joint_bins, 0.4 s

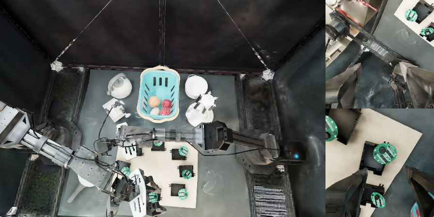R joints 1 54 -58 0 89 -21, -7 125 83, -3 8 -100, 93 38 1, 55. L joints -24 5 1 2 41 127, -210 -24 277, -28 -65 -71, 79 26 -55, 57. Camera -149 -20 959, 34 1 -94, 4 -100 1

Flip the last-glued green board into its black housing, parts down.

128 131 141 128 112 128 220 128 128 128 128 128 128 232
